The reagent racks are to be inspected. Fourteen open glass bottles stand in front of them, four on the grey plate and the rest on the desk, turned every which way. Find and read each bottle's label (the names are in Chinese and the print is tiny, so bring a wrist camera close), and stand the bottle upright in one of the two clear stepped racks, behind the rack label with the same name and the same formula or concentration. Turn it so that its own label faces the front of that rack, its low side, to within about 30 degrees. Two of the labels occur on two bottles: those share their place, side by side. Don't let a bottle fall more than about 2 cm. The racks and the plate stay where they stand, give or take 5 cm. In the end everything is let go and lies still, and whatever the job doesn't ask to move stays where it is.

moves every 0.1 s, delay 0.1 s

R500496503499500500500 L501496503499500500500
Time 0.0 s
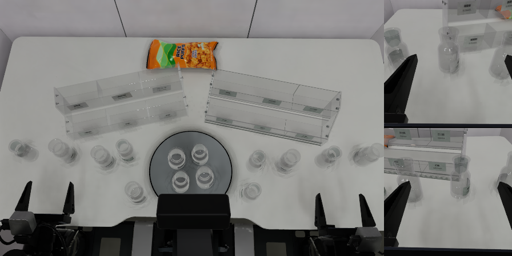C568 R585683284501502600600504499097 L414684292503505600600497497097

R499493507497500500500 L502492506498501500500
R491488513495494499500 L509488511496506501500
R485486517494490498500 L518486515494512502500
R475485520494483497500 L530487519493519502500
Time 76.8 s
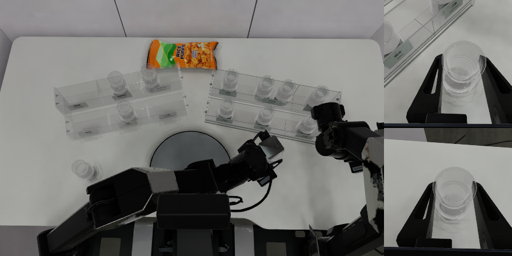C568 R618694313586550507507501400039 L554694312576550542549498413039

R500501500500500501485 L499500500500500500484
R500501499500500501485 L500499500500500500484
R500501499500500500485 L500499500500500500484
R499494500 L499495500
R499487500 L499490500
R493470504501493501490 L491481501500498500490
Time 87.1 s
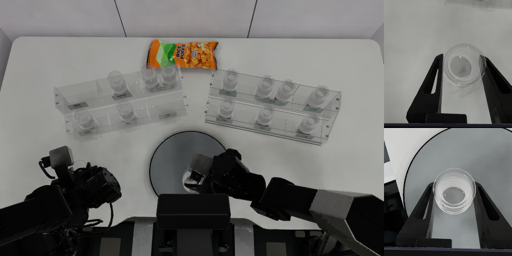C568 R496692296428564525537505593037 L427694304477570567594499534038

R500501500500500500484 L500501500500500500483
R500502501500500500484 L500501499499500500483
R500502500500499500484 L500502499499500500483
R499496503 L500494500
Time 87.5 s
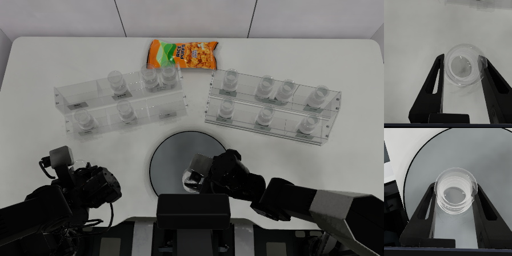C568 R496692296427564525537505593037 L427694304477570567594499534038

R499491505 L500486500500501500490
R494483520500506500490 L501468508501510499490
R489476536501512501490 L501454515501518498490
R484473551502518501490 L496446529503521494490
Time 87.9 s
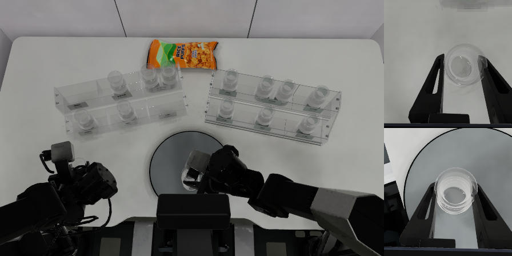C568 R495689299429566526539505592037 L428688305482572567598505521038

R483475557503521501490 L493446540504524494490
R482477561503523501490 L487451550506523495490
R483479561503524501490 L485458556505524497490
R482482561503524501490 L484470561502524498490
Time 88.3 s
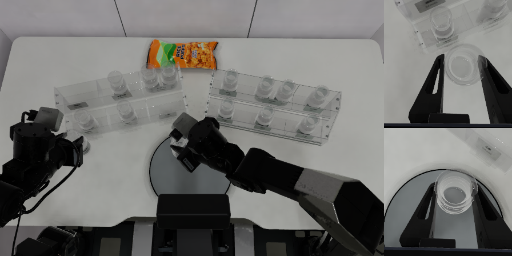C568 R488681320440564548564503577037 L429670319516571568597500477038

R481484562503523501490 L484479563499525499490
R483491557503519501490 L485491562497522500490
R486497552502516501490 L486500560496518500490
R492501538501511500490 L490506545497512499490
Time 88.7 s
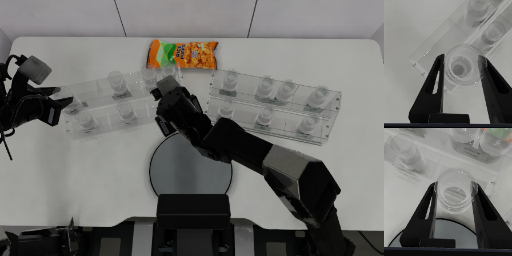C568 R480676343458563565584501554037 L425660343542570558580502440038

R496501527501507500490 L493510532497507499490
R500499514501504501490 L497507514498503500490
R502495508502502502490 L499501506
R504495506 L499498501
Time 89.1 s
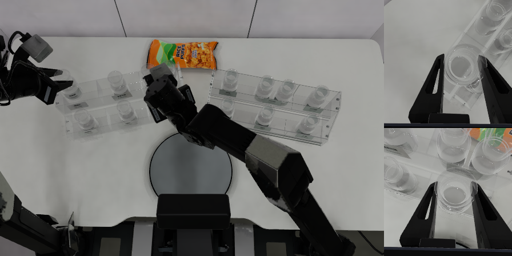C568 R478678348461562568587501550037 L424664351546572552576498435038

R505495505 L499496501
R505495505 L500497501
R505495505 L499497500
R504496504 L500497500
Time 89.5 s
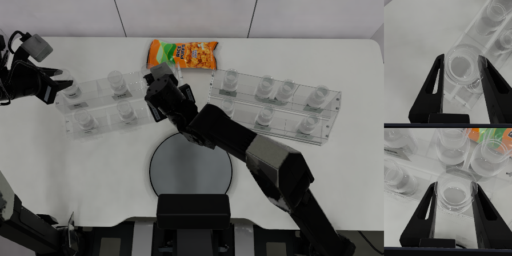C568 R479677349461562568587501549037 L424663351546572553576499435038

R502497502 L500498500
L500498500
hold
hold
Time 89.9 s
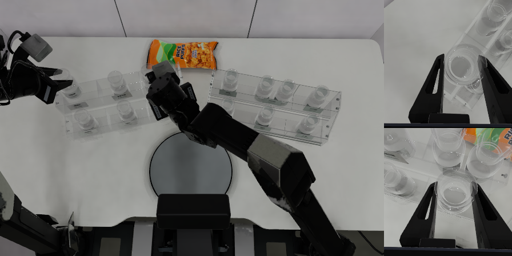C568 R479677349461561569587501549037 L424663351546571553576499436038

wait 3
R500506502 L500502501
R500511503 L501505502501500499490
R500513502 L501508502
R499512500 L501511499
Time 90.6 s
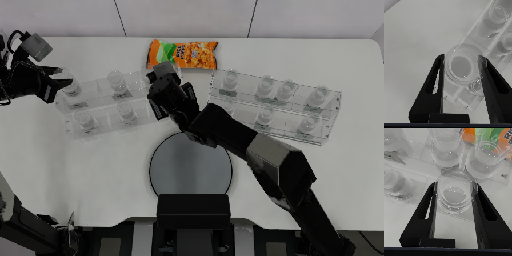C568 R479679350461561569588501548037 L424664352546570554576500435038

R499510500 L501511499
R499510500 L501511499
R499513500 L501513500
R499516500 L501516500
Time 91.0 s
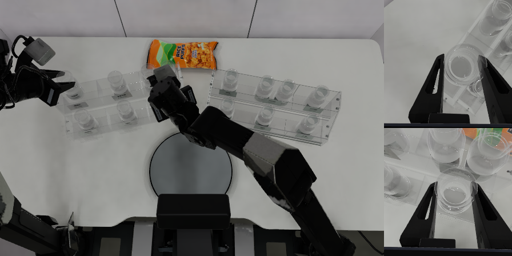C568 R479683351461561569588501548037 L424667352546570555576500435038

R500520500 L500521499
R500522500 L500525499
R500521499 L501522499
R499519499 L501519499
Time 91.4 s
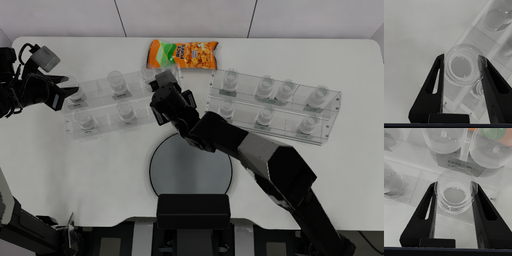C568 R479690351461561569588501548037 L424676352546570554576500436038

R499513499 L501511499
R499507499 L501505499
R498503500
R498502500
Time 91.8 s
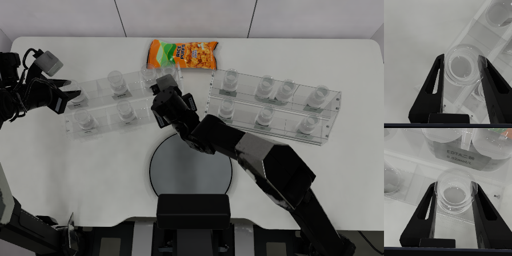C568 R479693351462561569588501548037 L424678352546570554576500436038

R499503500
R499502500
R499502500
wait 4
R499500499499500500514 L500501500500500500514
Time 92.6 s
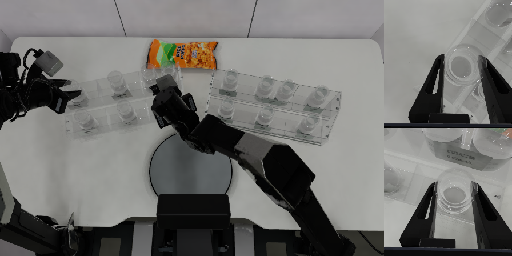C568 R479693351462561569588501548037 L424678352546570554576500436038

R500500499499500500509 L500501500500500500508
R500500499499500500506 L499500499500500500505
R501500499
R503496496 L497496497
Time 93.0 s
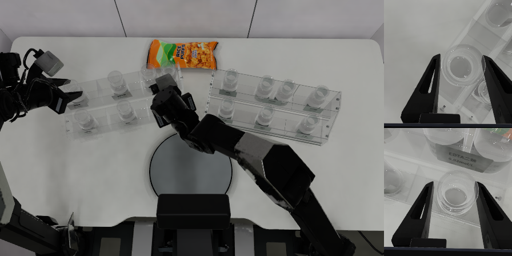C568 R479693351461561569587501548046 L424678352546570555576500436046

R504492493 L495491495
R508480485 L490479489
R511472478 L486469485
R511465476501499501507 L485462484502499500507
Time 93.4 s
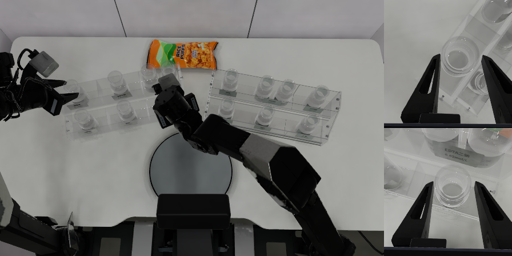C568 R483687348462562569588502547046 L421673348547571553576499435046

R508464475501499501507 L485460485502499500507
R505474481500499500505 L490470491501500500505
R501482486 L493479496
R499491492 L497491498
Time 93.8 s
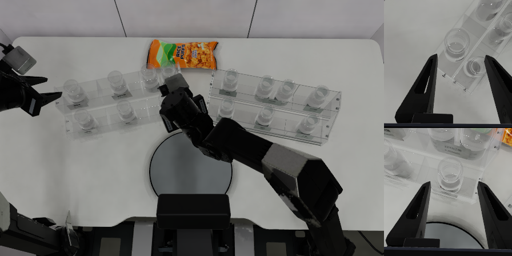C568 R486677342461561569588502548053 L417661344546570554576500435053

R498497494 L497498500
R497499495
R497499495
R497499495
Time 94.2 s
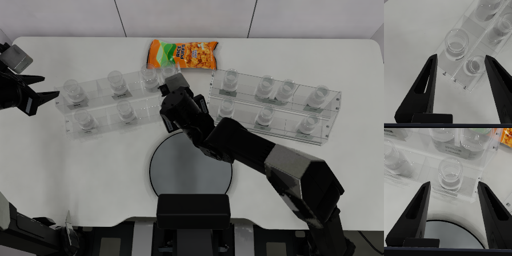C568 R486676341461562568588502548053 L417660343546570554576500435053

R498499497
R499499499
hold
hold
